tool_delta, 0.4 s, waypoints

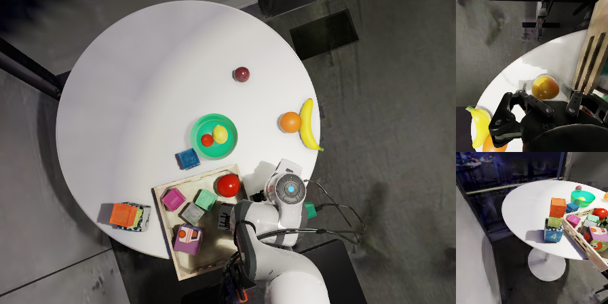R 138 1137 12, -1 100 0, -94 -1 -35, 88. Camera 1160, 0 99 13, 100 0 0

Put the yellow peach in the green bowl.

R494494510501500500445
